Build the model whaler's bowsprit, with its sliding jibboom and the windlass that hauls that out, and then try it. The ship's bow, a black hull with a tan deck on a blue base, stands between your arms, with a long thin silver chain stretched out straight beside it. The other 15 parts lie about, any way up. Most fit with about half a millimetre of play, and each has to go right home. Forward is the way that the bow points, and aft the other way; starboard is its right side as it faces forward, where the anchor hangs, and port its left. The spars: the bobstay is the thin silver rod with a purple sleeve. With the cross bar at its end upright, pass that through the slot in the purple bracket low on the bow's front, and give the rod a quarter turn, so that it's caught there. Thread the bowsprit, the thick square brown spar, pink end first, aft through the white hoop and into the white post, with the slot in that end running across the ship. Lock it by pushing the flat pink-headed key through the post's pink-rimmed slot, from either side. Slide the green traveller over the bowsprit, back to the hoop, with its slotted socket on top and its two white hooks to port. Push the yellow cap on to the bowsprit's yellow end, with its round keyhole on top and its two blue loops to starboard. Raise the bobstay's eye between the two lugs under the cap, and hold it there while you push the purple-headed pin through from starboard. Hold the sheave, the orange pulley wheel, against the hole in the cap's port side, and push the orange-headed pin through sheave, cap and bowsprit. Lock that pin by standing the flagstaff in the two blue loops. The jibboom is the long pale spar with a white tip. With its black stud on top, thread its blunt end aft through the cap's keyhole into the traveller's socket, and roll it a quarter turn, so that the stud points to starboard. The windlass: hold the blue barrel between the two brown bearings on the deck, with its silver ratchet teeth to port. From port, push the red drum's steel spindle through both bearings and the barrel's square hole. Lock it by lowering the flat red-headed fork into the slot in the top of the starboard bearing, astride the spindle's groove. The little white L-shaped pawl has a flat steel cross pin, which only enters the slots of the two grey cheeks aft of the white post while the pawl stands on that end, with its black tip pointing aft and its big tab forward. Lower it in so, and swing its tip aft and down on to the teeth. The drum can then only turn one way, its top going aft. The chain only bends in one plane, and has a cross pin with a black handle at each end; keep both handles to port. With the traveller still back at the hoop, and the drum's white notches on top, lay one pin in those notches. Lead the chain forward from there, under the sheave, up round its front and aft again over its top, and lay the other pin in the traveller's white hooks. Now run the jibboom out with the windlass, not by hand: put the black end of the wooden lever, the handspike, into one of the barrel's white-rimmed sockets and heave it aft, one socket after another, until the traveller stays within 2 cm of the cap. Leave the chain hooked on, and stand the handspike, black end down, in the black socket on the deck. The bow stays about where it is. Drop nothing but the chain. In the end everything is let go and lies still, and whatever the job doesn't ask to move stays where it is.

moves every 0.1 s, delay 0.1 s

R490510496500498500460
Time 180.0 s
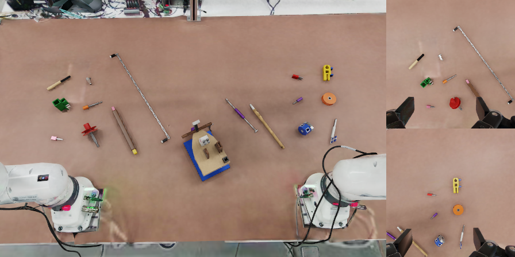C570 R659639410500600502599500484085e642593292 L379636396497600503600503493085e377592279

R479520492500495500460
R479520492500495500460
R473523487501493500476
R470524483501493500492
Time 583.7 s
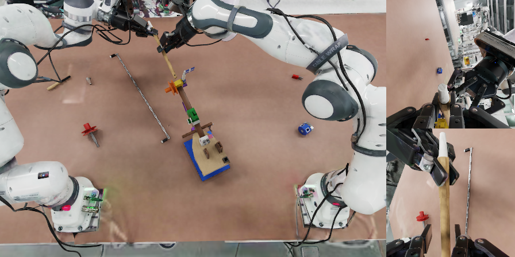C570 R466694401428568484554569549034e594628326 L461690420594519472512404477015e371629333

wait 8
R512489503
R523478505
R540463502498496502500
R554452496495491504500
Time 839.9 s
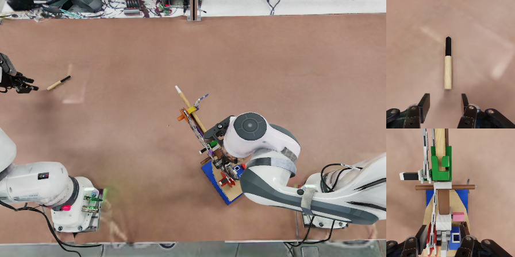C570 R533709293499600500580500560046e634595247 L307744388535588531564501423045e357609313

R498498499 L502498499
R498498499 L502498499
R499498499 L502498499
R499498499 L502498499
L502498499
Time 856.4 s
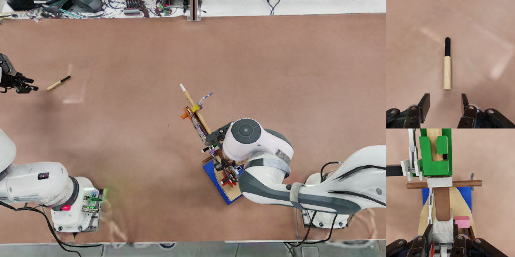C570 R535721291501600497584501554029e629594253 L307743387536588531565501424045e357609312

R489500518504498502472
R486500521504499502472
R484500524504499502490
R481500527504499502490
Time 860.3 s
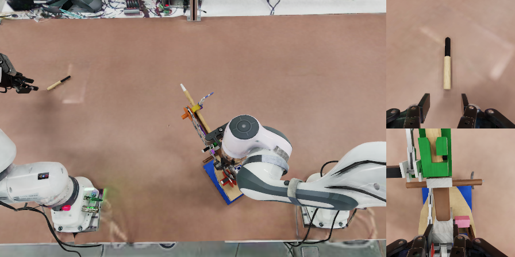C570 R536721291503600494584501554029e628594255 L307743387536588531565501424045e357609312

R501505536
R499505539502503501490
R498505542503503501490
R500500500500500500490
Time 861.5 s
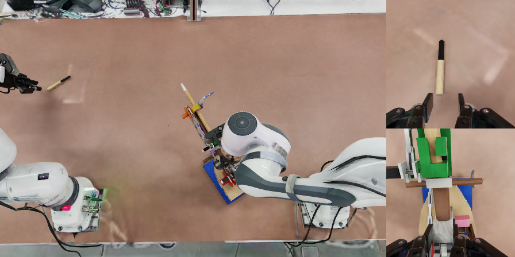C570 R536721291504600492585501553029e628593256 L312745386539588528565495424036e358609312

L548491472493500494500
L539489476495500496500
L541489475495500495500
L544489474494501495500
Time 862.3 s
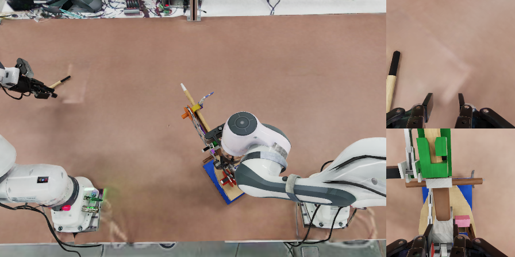C570 R536721291504600492585501553029e628593256 L334744377549586516563478426036e363604307

L548490473493500494500
L539490478495500496500
L540490477495501496500
L543490475495501496500
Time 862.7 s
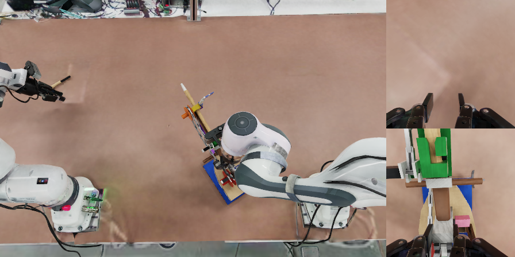C570 R536721291504600492585501553029e628593256 L345744372554584510562469428036e365602304

L548490473494501495500
L539491477495501496500
L540491476495501496500
L541490475494501496500
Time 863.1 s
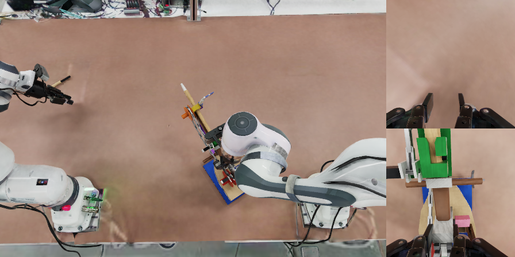C570 R536721291504600492585501553029e628594256 L356743367558581505560461430036e366600301

L546490473493501495500
L538491477495501496500
L539491477495501496500
L541491476495501496500
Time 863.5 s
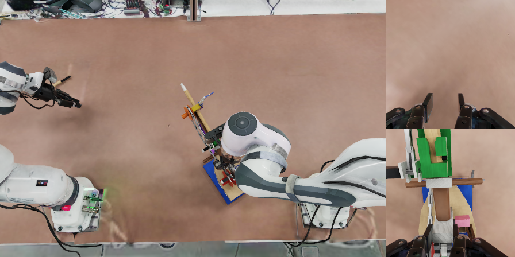C570 R536721291504600492585501553029e628594256 L367743362563578500558453433036e368599300

L546490474494500495500
L538491479496500496500
L540490479496500496500
L542490479496499495500
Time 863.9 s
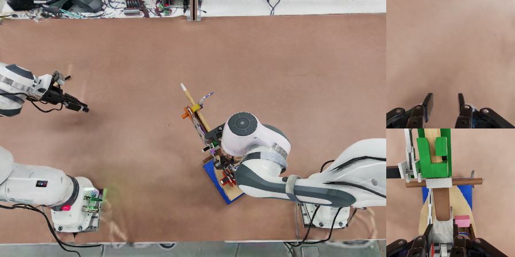C570 R536721291504600492585501553029e628594256 L378743356566575493555446436036e369598298

L548490478495498494500
L540491482497498495500
L541491481496498495500
L543491480496498495500
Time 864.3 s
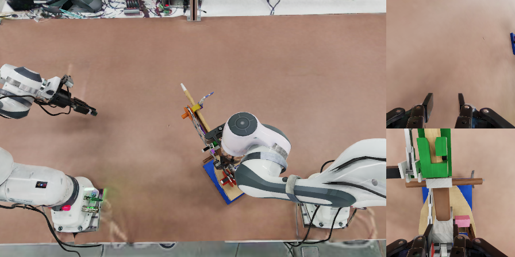C570 R536721291504600492585501553029e628594256 L388742352570570489552439440036e371598297

L548490478495498494500
L539491481496499495500
L540491480496499495500
L541491480495498495500
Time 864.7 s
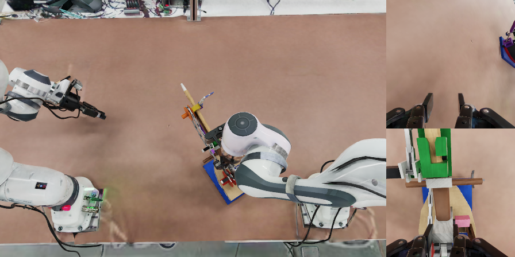C570 R536721291504600492585501553029e628594256 L400742347574565484548432444036e373598297

L546491477495498494500
L537492481496499496500
L538493479496499496500
L540493479495498495500
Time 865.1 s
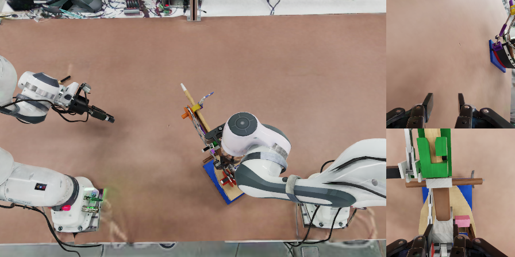C570 R536721291504600492585501553029e628594256 L411740342578560481544426448036e375598297

L546493476494498494500
L536495479495499496500
L537497479495499496500
L539497479494499496500
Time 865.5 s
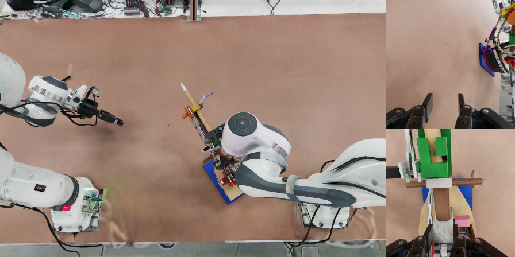C570 R536721291504600492585501553029e628594256 L422739338581554478540421453036e377598298

L544498476493499495500
L535500479494499497500
L536502478494500496500
L538502478493499496500
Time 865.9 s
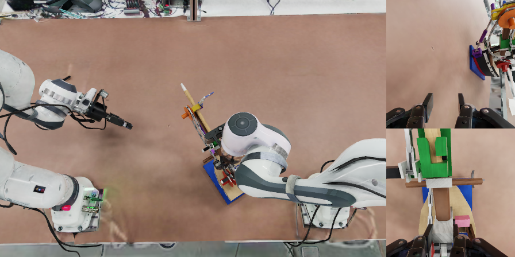C570 R536721291504600492585501553029e628594256 L433737333584548475535416458036e379598298

L542502476492499495500
L534504479494500497500
L535504478494500496500
L537503478493499496500
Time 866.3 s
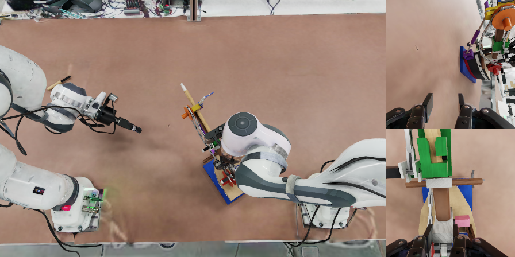C570 R536721291504600492585501553029e628594256 L444737328586542472531412464036e383599300

L542502476492499495500
L534503480494500496500
L535503479494500496500
L538503480493500496500
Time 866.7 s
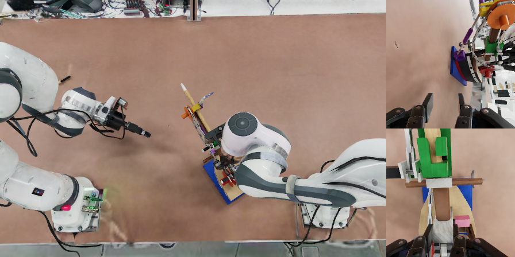C570 R536721291504600492585501553029e628594256 L455736323589535470526408470036e386601303

L543502479492499495500
L535503482494500496500
L536504481494500496500
L539504481493500496500
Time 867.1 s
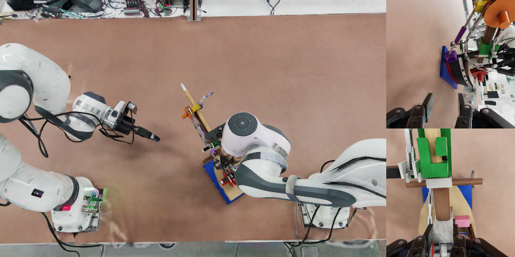C570 R536721291504600492585501553029e628594256 L465735318591528468521405476036e390603306

L544503479492499495500
L535503482494500496500
L536504480494500496500
L538503480493500496500
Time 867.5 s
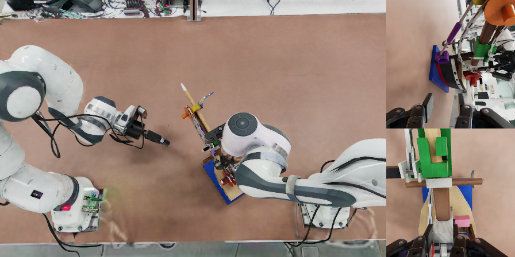C570 R536721291504600492585501553029e628594256 L476735314592521467516403482036e395607309

L543502478492499495500
L535503481494500496500
L537504480493500496500
L537503481493499496500
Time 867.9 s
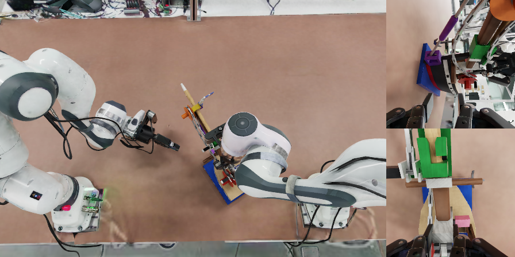C570 R536721291504600492585501553029e628594256 L487735309593514465510401488036e400611312

L538502481493499496500
L535503481494499496500
L531503483494500497500
L525503485495499497500
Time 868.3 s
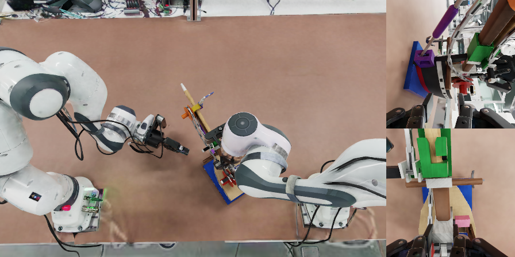C570 R536721291504600492585501553029e628594256 L497734305593507465505400494036e404615315

L521502488496499498500
L517502489497499498500
L515501490497499499500
L514501491
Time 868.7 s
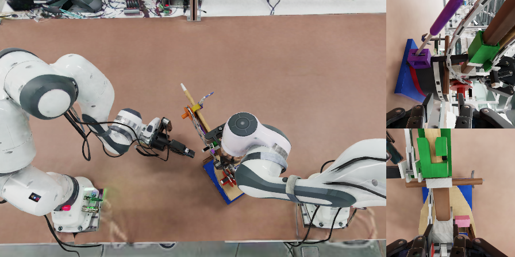C570 R536721291504600492585501553029e628594256 L502735303593503465502400497036e407618317

L513501490498499499500
L513501490
L512501490498499499500
L510501492
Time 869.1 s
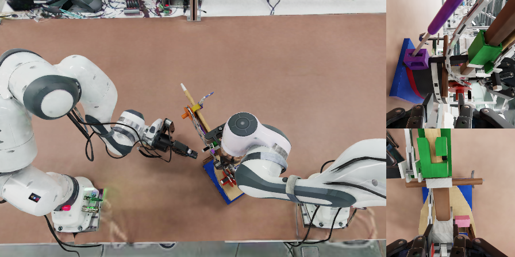C570 R536721291504600492585501553029e628594256 L505734302594501465501400499036e408620318

L507502493
L505502494
L504501494
L504501494
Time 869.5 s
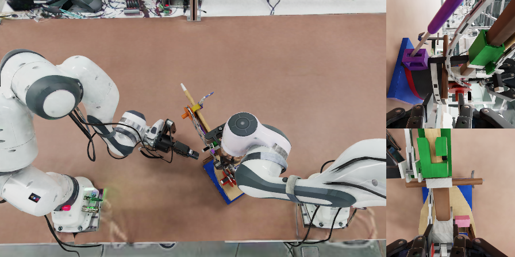C570 R536721291504600492585501553029e628594256 L506735302594501465501400500036e409620318

L504501494
L503501494
L501501495
L500502497
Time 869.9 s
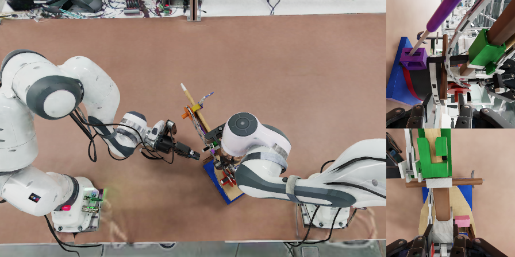C570 R536721291504600492585501553029e628594256 L507734301594500465500400501036e409621318

L499502499
L498502499
L498502499
L498501499
hold
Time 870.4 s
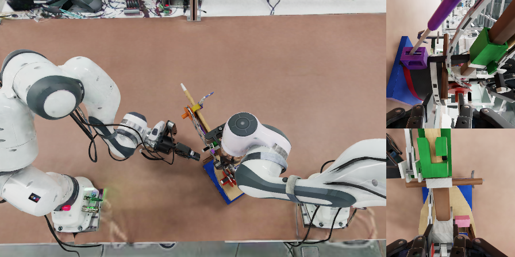C570 R536721291504600492585501553029e628594256 L508735300594500465500400501036e409621318

hold
hold
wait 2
L508499497
L515500494
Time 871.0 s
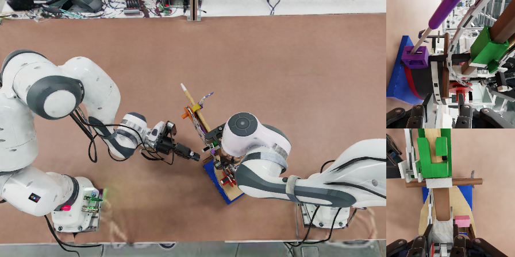C570 R536721291504600492585501553029e628594256 L507735300594501466501400500036e410621318

L519500492
L516501494
L516501496
L515502498
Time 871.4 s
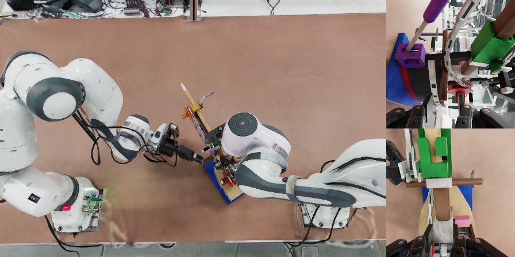C570 R536721291504600492585501553029e628594256 L511734297594501466501400500036e411621317

L515503499
L513503500
L513504499
L513504499
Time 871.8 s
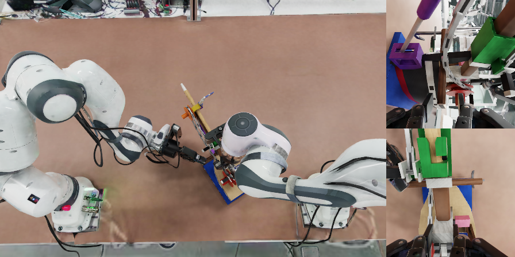C570 R536721291504600492585501553029e628594256 L514734296594501466501400499036e412621317

L512504500
L511504500
L511505501
L510505501
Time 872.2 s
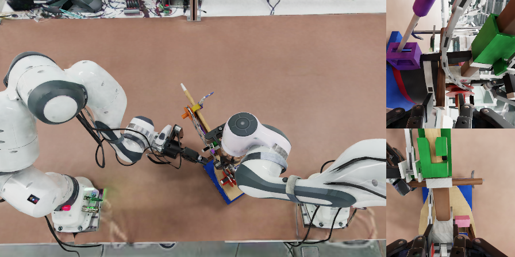C570 R536721291504600492585501553029e628594256 L516734296594501466501400499036e413621316

L508505502
L507504502
L507504503
L506504503
L506504503
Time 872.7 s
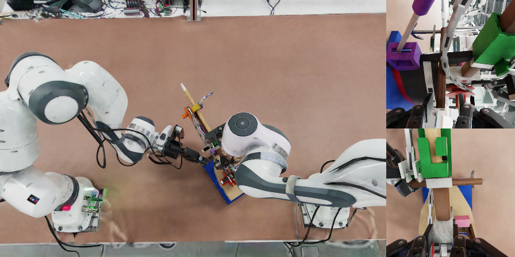C570 R536721291504600492585501553029e628594256 L516734295594501466501400499036e413621316

L506504502
L504503501
L502502500
hold
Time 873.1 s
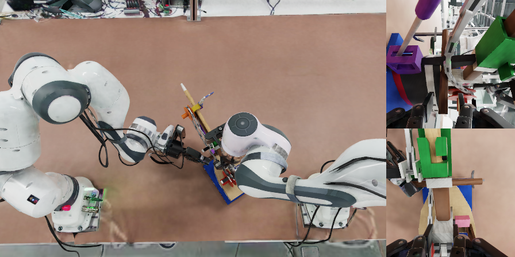C570 R536721291504600492585501553029e628594256 L518735296594501466501400500036e414623317

hold
L499498500
L498498500
L498498500
L498498500
L498498500
L498498500
L498498500
L498498500500501500464
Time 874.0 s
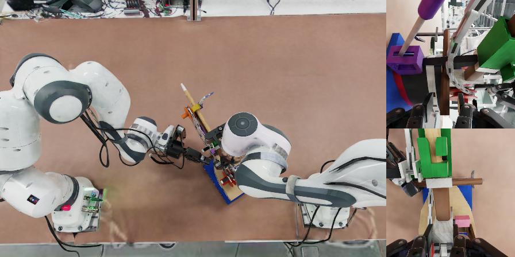C570 R536721291504600492585501553029e628594256 L518736296594501466501400500036e414623318

L498498500500501500464
L498498500500501500465
L498498500500501500481
L499498500500501500488
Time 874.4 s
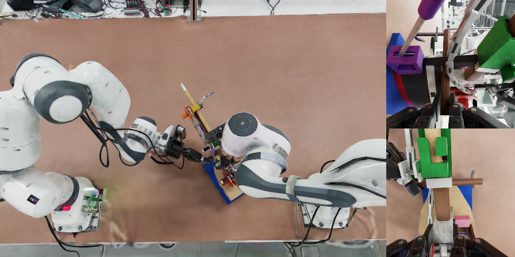C570 R536721291504600492585501553029e628594256 L518736296594501466501400500013e414623318

L499498500500501500488
L499498500500501500488
L499498500
L499498500
L499498500
L499498500
L499498500
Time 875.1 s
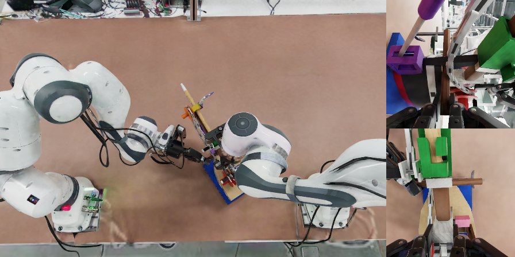C570 R536721291504600492585501553029e628594256 L518736296594501465501400500013e414623318

L499498500
L499498500
L499498500
L499498500
L499498500
L499498500
L499498500
L499498500
L499498500
L499498500
L499498500
L499498500
R498499503 L496497503
R495498506 L494495506
R493497508 L491494509
R490496511500502500490 L489492512500500500490
R488496514 L487491515
R487495516 L486491518500500499490
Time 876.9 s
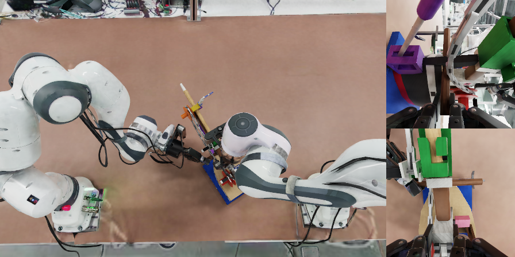C570 R535721292503600492584502554029e627594256 L517735296593502463502400500013e414623317

R486495518499503498490 L486491520
R486496519499503498490 L485491521
R486496520499503498490 L485491522
R486496521499503498490 L485491523499498498490
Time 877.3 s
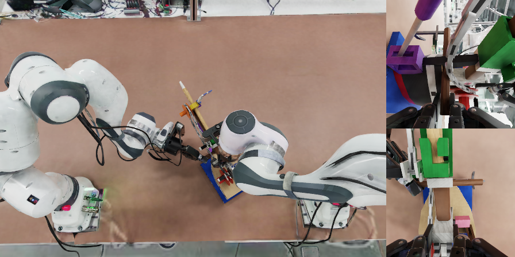C570 R533721293502600492585502553029e626593259 L515735298592503461503400499013e413622317

R486496522500503498490 L485491523498498497490
R486496523500503498490 L485491523498498497490
R486496523500503498490 L486491524498498497490
R487496523500503498490 L486490524498498497490
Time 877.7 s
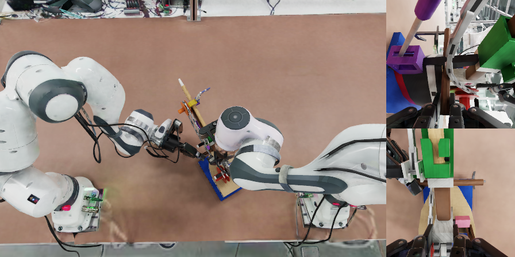C570 R530721295502600492585502552029e624593264 L512736300591504460504400498013e411621317

R487496524500503499490 L486490524498498497490
R488496524 L487490524498498496490
R488496525 L487490524498497496490
R488496525501503498490 L487491524498497496490
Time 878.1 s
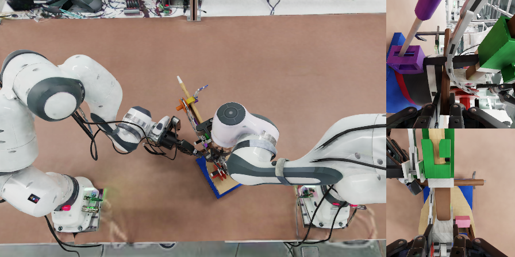C570 R527721298502600491586503551029e622593268 L509735303591505459505400498013e410620318

R488496525501503498490 L487491525498498496490
R488496525500503498490 L487491525498498496490
R488496526500503499490 L487490525497498496490
R489496526500503499490 L488490525497498496490
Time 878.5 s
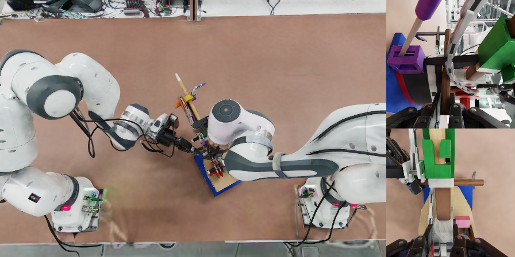C570 R524721300502600492586502550029e620593274 L507736306591505458505400498013e409620318

R489496526500503499490 L488490525498498496490
R489496526500503498490 L488491525498498496490
R489496527500503498490 L488491526498498496490
R489496527500503498490 L488490526498498496490
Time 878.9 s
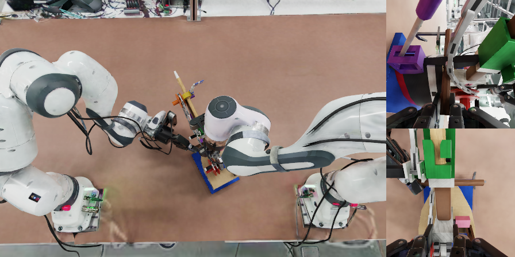C570 R521721302502600492587503549029e619593279 L504736308590505457505400498013e407620319

R489496527500503498490 L488490526498498495490
R500500500500500500490 L500500500500500500490
R500500500 L500500500
R505500496
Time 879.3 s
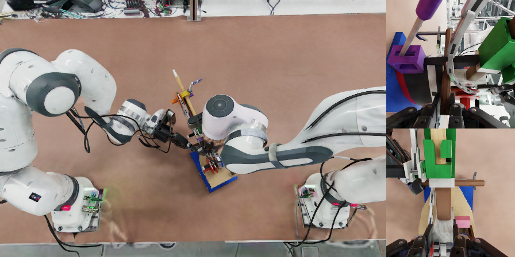C570 R520721303501600492587503549029e618594281 L503736309589505456505400498013e407620319

R505500496
R505500496e502499490
R505500497
R506500497 L502500501
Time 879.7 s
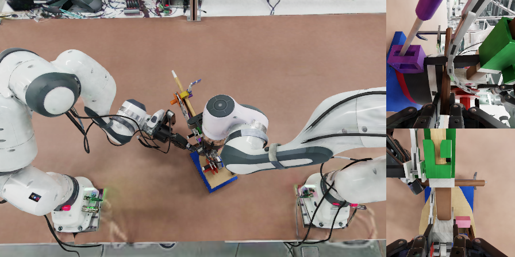C570 R520721303501600492587504550029e618594281 L502736309589506455505400499013e407620319

R506500498 L502500502
R506500498 L502500502
R505500498 L502500503
R505500499 L502500503
R505500499 L502500503
R505500499 L502500503
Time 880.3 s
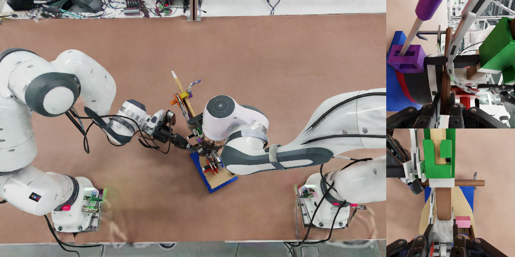C570 R520721303501600492586504550029e618594280 L502736308589506455506400499013e407620319

R505500499 L502500503
R505500499 L502500503
R505500499 L502500503
R503499502 L500498506
R502498505 L499497510
R500497508 L497495513
R499496512 L495494516
R497496515 L494493519
R495495518 L492492523
R494495521 L490492525
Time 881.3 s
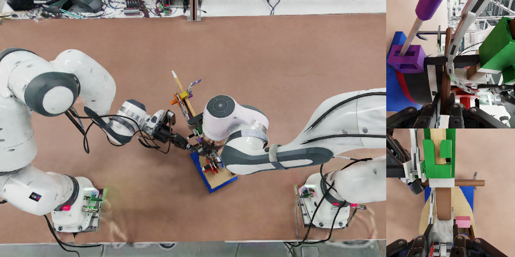C570 R520721303501600492587504550029e618594281 L503736309590506456506400498013e406620320

R492495522 L489492526
R491495523 L487492526
R490495523 L487492526
R490495523 L486492526
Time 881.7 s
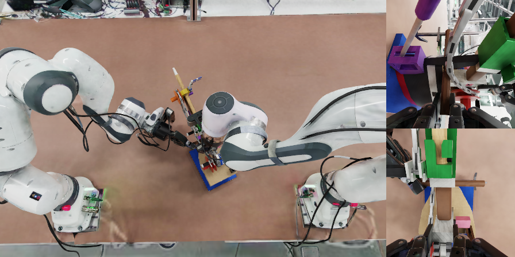C570 R519721306500600492587504549029e618594283 L502736312590506457506400497013e405620320

R490495523 L486492526
R490495523 L486492525
R490495523 L486492525
R490495523 L486492525498501499490
